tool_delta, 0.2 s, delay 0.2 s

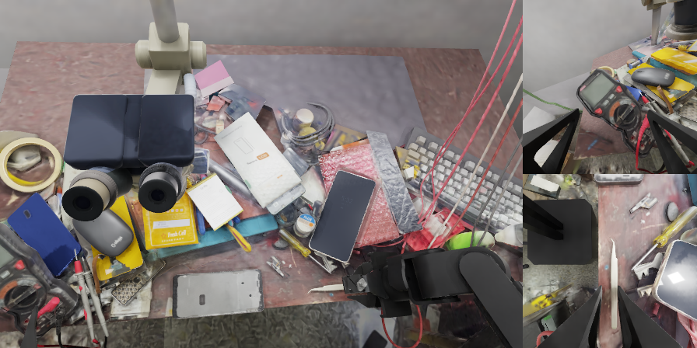R 237 613 38, -42 90 -6, -8 3 100, 22. L -317 510 -4, -9 33 94, 94 33 -2, 99. Camera 634, 10 91 39, 99 -11 0

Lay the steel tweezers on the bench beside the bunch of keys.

R540485432498502498547
